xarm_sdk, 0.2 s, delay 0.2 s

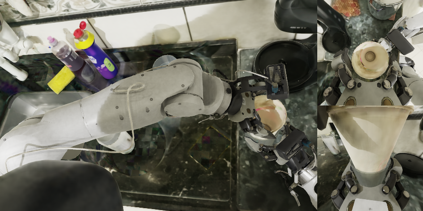R 406 -255 125, 70 71 8, 71 -71 0, 98. L 400 -272 216, 7 -71 -71, -100 -9 0, 103. Camera 148 -212 844, 38 31 -87, 12 -95 -28
right.set_servo_cartesian([405.7, -255.0, 125.4, -0.8, -85.1, -134.1])
right.set_gripper_position(689)
left.set_servo_cartesian([400.0, -272.1, 216.3, -179.8, -45.1, -84.9])
left.set_gripper_position(729)

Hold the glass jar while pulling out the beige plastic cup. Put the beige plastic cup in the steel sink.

right.set_servo_cartesian([405.8, -255.2, 125.4, -1.5, -85.0, -133.5])
right.set_gripper_position(550)
left.set_servo_cartesian([400.0, -273.1, 218.4, -180.0, -45.3, -84.8])
left.set_gripper_position(608)
